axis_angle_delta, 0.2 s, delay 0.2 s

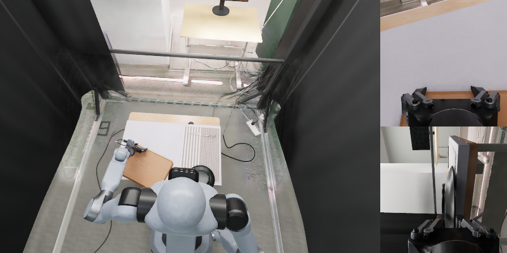R 187 -135 14, 93 37 0, 0 0 -100, 20. L 482 366 11, 55 -21 -81, -36 -93 -1, 89. Camera -84 -15 1417, 48 1 -88, 7 -100 3

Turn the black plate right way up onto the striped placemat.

right position: 0.4 0.2 1.1; rotation: -0.04 1.00 0.06 0.2; gripper: 0.0
left position: -4.6 3.4 -0.3; rotation: -0.01 0.06 1.00 8.7; gripper: 9.0
